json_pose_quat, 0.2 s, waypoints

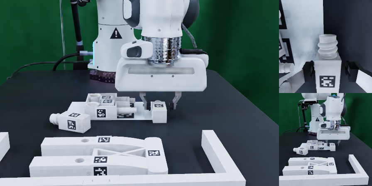R 355 89 29, 0 0 -100, 9 100 0, 42. Camera 1068 -26 277, -95 9 -29, 9 100 0
{"arm": {"position": [0.355, 0.089, 0.029], "rotation": [0.000, 0.043, 0.999, -0.001], "gripper": 0.042}}

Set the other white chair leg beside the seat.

{"arm": {"position": [0.358, 0.064, 0.092], "rotation": [-0.003, -0.044, 0.999, -0.002], "gripper": 0.058}}
